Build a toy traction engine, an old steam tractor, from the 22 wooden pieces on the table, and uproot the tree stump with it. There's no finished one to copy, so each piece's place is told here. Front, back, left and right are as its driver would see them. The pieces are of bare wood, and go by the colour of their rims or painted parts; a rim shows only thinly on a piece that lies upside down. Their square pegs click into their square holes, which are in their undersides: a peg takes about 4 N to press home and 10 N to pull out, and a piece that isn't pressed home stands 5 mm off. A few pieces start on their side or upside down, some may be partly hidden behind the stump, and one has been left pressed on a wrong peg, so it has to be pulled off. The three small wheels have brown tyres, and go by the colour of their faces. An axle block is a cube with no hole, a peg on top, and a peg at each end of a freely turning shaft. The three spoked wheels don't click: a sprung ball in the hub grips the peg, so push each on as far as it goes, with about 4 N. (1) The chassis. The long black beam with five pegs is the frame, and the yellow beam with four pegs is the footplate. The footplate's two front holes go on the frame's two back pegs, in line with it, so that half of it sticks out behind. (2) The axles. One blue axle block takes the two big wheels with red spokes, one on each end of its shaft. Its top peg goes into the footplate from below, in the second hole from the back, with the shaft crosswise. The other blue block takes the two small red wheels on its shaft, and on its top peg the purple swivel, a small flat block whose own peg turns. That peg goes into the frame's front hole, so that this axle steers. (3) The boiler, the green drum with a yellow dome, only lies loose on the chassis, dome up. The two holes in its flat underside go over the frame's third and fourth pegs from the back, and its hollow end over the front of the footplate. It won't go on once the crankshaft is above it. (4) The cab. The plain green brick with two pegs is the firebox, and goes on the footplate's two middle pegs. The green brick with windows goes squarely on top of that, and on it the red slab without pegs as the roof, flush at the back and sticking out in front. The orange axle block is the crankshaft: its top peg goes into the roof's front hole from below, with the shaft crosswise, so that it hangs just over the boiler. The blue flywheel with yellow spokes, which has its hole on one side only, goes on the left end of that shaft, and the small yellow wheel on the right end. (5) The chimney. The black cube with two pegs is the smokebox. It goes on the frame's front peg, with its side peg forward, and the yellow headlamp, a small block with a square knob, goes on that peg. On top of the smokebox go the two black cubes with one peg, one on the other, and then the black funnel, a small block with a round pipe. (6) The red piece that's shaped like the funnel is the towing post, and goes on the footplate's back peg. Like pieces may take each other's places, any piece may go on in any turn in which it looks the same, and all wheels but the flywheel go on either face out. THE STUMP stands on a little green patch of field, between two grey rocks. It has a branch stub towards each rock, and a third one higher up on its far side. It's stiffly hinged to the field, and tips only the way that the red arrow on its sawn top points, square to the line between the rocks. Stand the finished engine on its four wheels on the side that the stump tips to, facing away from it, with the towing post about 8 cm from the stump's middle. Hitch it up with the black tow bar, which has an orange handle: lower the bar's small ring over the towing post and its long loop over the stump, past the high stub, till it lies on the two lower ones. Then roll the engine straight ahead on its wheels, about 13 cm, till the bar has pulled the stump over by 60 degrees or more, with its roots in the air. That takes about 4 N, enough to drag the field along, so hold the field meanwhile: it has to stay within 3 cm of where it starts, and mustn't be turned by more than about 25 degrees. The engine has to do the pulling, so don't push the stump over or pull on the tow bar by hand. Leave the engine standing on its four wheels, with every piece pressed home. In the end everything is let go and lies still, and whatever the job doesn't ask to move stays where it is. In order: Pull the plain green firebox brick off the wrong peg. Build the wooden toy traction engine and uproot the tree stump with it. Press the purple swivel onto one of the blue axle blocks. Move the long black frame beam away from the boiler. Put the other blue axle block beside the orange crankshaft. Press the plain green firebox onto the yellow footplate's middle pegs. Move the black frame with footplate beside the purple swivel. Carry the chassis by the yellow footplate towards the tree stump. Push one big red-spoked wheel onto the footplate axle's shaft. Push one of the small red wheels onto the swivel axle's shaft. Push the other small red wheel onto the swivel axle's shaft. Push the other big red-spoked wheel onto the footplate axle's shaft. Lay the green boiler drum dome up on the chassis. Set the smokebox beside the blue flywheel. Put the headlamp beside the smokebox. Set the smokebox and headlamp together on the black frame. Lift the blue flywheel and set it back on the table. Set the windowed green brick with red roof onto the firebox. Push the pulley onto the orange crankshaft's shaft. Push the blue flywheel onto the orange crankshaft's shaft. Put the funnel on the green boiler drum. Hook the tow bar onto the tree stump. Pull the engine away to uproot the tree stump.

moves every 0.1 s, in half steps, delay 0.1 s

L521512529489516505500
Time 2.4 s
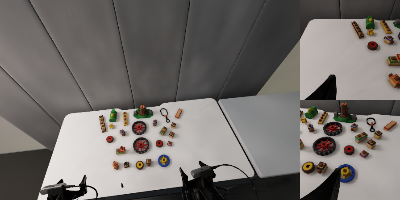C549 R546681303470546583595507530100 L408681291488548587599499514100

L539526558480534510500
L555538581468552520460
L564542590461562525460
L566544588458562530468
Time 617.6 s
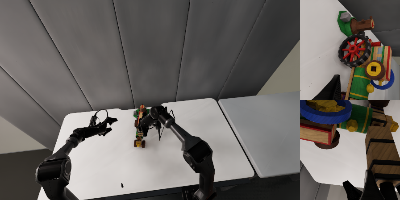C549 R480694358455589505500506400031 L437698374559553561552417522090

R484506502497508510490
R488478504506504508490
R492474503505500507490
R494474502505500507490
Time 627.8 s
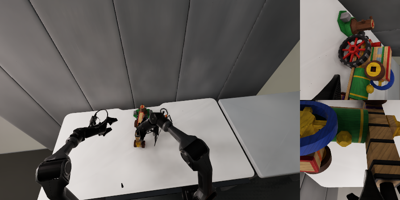C549 R477704358450587505491501400038 L437698374559553561552417522090

R498496501
R497496500
R498494501
R498496501
R498496501
R498496501
R498496501
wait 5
R512484499
R522470499499500498500
R541456510508488497500
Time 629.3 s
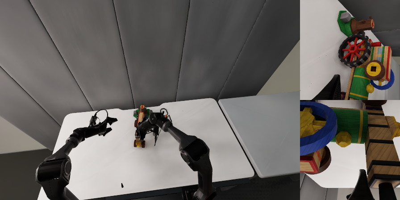C549 R477703358451587506491501400045 L437698374559553561552417522090

R559450524518476494500
R578470555545450487500
R589492577565428481500
R590512585577412477493
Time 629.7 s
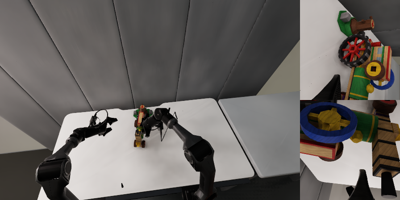C549 R485697363451587509507515401045 L437698374559553561552417522090

R587520588580408475493
R584530587582408474500
R581542582579410473500
R577548577577414474500
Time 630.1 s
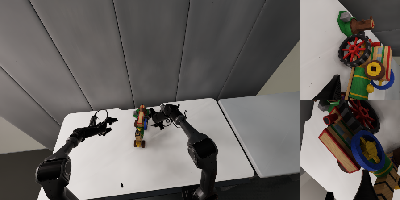C549 R499699377453585524555550433039 L437698374559553561552417522090

R573548575574416477500
R571550572571420476500
R568550572571422476500
R566554568570422477500
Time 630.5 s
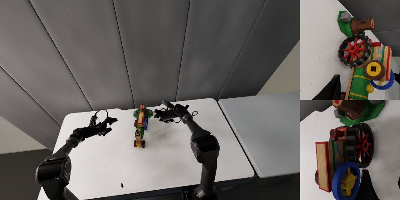C549 R511705390448578535581558490039 L437698374559553561552417522090

R566556566570422477500
R569562569571422476500
R571562575575422478500
R575580577577422477500
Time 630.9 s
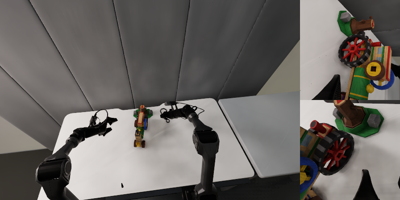C549 R522715401440570539578541546039 L437698374559553561552417522090

R577596577578420479500
R563594561562436483500
R547586542545454487500
R522550521524474495500
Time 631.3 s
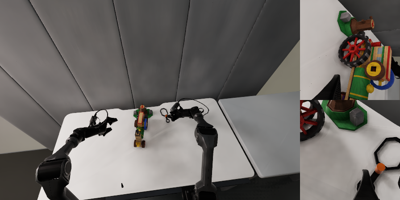C549 R534732413432562540555507583039 L437698374559553561552417522090

R506518508513486501500
R498500501505494504500
R499494498
R500496497
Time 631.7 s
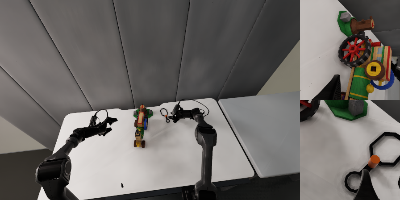C549 R536736415430560539549500587039 L437698374559553561552417522090

R500496497
hold
hold
hold
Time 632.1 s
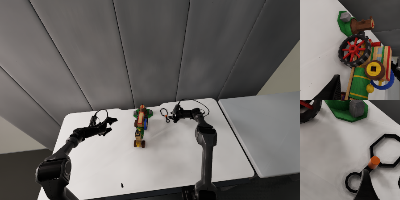C549 R535736415429559539548500588039 L437698374559553561552417522090

hold
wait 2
R486512508
R473524514
R461532521
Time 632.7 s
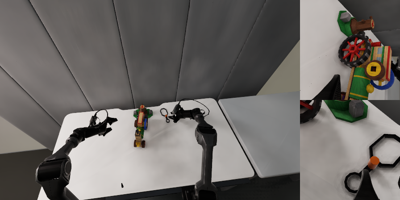C549 R535736415429559539548500588039 L437698374559553561552417522090

R455534523
R459528522
R468522518
R480512514
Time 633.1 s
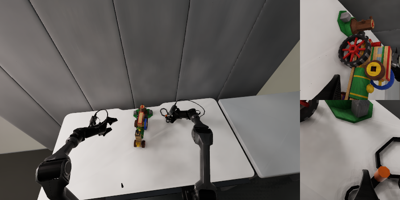C549 R529742418428559538546500589039 L437698374559553561552417522090

R491506511
R499502508
R500500507
R499500506
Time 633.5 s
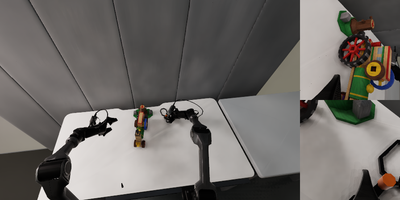C549 R527743418428558538546500589039 L437698374559553561552417522090

R499500506
R499500506499502498461
R500500503499502498461
R500500500499500498477
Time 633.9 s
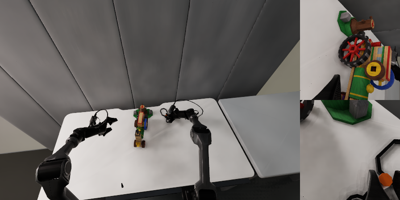C549 R528743419429559539548500588019 L437698374559553561552417522090

R500502497500498497487
R500502497500498497487
R500502497499500498487
hold
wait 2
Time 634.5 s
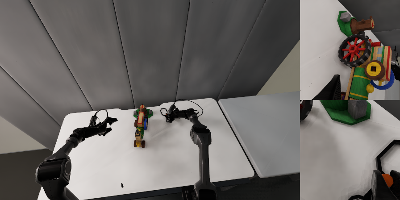C549 R528743420429559539548500588013 L437698374559553561552417522090

hold
R499482496 L530492515515514504500
R498464494498498501490 L559486531529530506500
R473416497500500503490 L582478542550550511464
R448370503501504504490 L590474544565564512464
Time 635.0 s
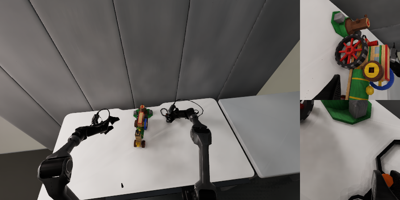C549 R528741419430560539549501587013 L442698377563549560556418509083

R413344506502508506490 L592474543576570514478
R393340505501510509490 L591472541581570514500
R377356507501516509490 L587474536567556508500
R373368512500520510490 L581476531553544506500
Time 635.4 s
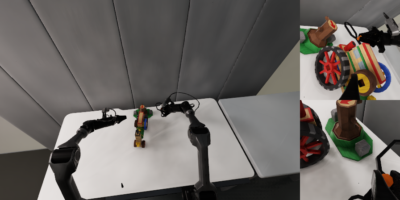C549 R514720419431560540552503585013 L455695385580533550556429457055

R366384515501526509490 L554484518531526502500
R358396515501528512490 L531490505514514500500
R371434509504526512490 L513494498506506498500
R386468502505522511490 L509494499
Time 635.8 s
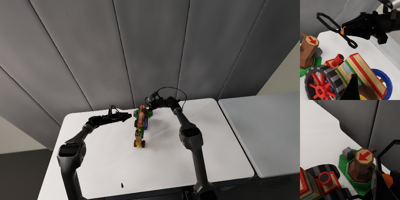C549 R491705420434558548562507578013 L463693389586527543550439438055

R434504498505512507490 L509496499
R473518497503508505490 L508496497
R501516502 L508496497
R507504507 L506496498
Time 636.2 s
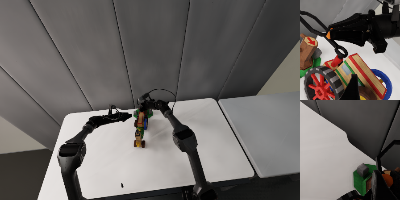C549 R479706418436557552567508574013 L463693388586527543549440437055

R503482508505502504490
R504476509507500503490
R503478508505500504490
R503478508505500504490
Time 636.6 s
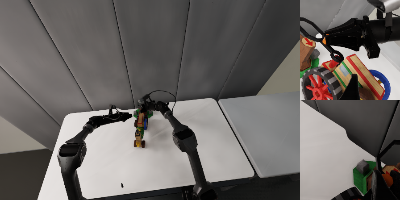C549 R479708418437558552567508573013 L464693388587526542549440437055

R503478508505502504490
R502480506
R502484506
R501492502
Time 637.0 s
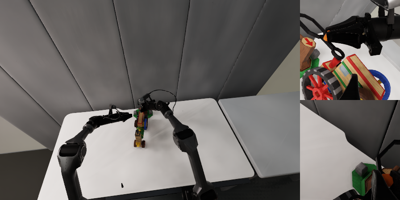C549 R479706419436556553568508573013 L464693388587526542549440437055

R500498500
hold
hold
hold
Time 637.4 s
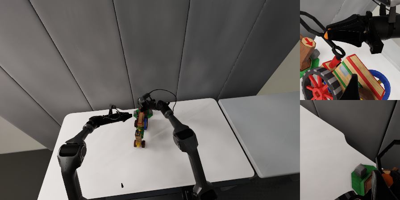C549 R479705419436555554568507573013 L464693388587526542549440437055

hold
R505506497497498500490
R511508492494498499490
R511510492
R506512491497500500490
R500516490
R497516490
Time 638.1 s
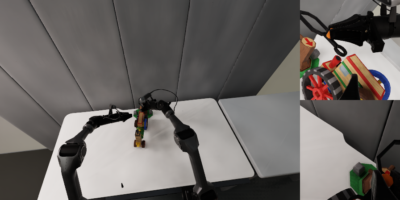C549 R481705419436555554568508573014 L464693388587526542549440437055

R497512492
R495508493
R497506495
R495506493
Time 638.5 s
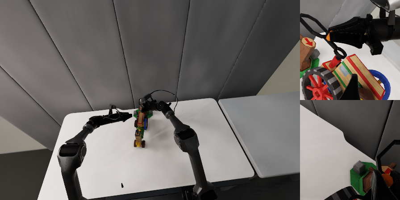C549 R481706418436555554568508573014 L464693388587526542549440437055

R495506493
R497504495
R499504498
R499502498
hold
R494504495497498500490
R489508491497496500490
R489508491
R490506493
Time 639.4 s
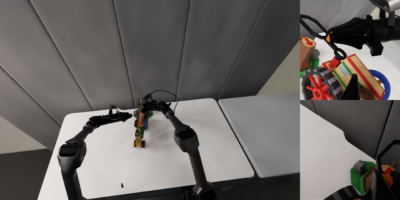C549 R481707418436556553568508573014 L464693388587526542549440437055

R494506495
R497506495
R497506495
R497506495
R497506495
